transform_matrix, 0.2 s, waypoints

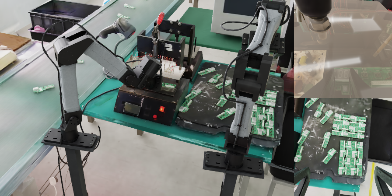R 275 -361 313, 49 -2 -87, -2 -100 1, 98. L 313 31 117, 86 -19 -48, -18 -98 6, 23. Camera -876 -176 883, 80 17 -58, 21 -98 0
right matrix: 0.871 -0.022 0.490 0.275 -0.016 -1.000 -0.016 -0.361 0.490 0.006 -0.872 0.313; gripper: 0.098
left matrix: 0.485 -0.181 0.855 0.313 -0.034 -0.981 -0.188 0.031 0.874 0.062 -0.483 0.117; gripper: 0.023

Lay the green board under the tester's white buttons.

right matrix: 0.871 -0.022 0.490 0.275 -0.016 -1.000 -0.016 -0.361 0.491 0.006 -0.871 0.313
left matrix: 0.506 -0.180 0.843 0.314 -0.066 -0.983 -0.171 0.039 0.860 0.031 -0.510 0.100; gripper: 0.012
